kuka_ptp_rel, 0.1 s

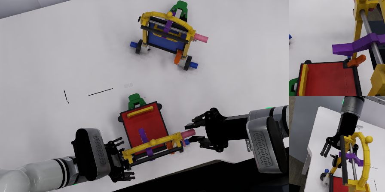R joints 2 82 -119 -107 87 45 -87, 253 -87 211, 22 72 -66, 93 4 35, 24. L joints -25 -87 138 83 87 41 -108, 248 64 118, 4 -66 -75, -100 -5 0, 10. Camera 163 50 978, 25 -7 -97, -27 -96 0

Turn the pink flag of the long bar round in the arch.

R: PTP_REL {A1 -0.94, A2 -1.76, A3 1.49, A4 -0.87, A5 2.27, A6 0.88, A7 -0.46}
R: GRIP(25.2)
L: GRIP(0.0)
